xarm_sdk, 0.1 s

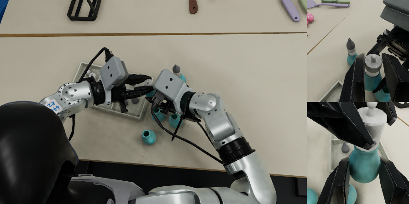R 284 -71 87, 41 84 -36, 90 -44 -1, 29. L 284 -71 142, 34 -85 -40, -93 -38 1, 19. Camera -8 -203 742, 37 18 -91, 4 -98 -18
right.set_servo_cartesian([284.1, -71.1, 87.4, -178.0, -68.6, 61.8])
right.set_gripper_position(298)
left.set_servo_cartesian([284.1, -71.1, 141.6, 179.0, -66.6, -67.0])
left.set_gripper_position(194)

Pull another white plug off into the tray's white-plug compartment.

right.set_servo_cartesian([283.5, -70.9, 87.6, -178.0, -68.7, 61.9])
right.set_gripper_position(0)
left.set_servo_cartesian([283.9, -71.0, 151.7, 178.4, -67.0, -66.4])
left.set_gripper_position(0)
